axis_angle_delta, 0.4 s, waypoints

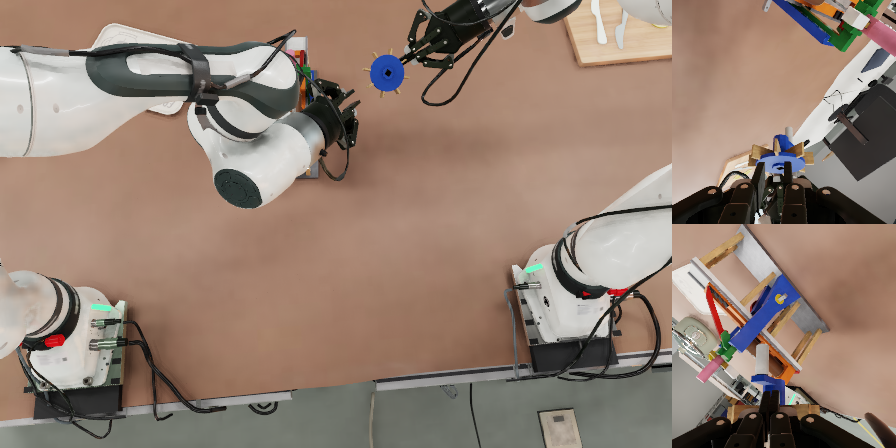R 409 -207 271, -16 81 -56, -67 -51 -55, 4. L 308 -91 304, 70 -51 -50, 71 41 57, 19. Camera -210 -24 1088, 33 -2 -94, -9 -100 -1

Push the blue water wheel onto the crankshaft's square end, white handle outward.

right position: -2.4 1.0 1.6; rotation: 0.55 0.07 -0.83 4.5; gripper: 0.0
left position: 0.0 0.1 0.1; rotation: 0.26 -0.95 -0.16 0.2
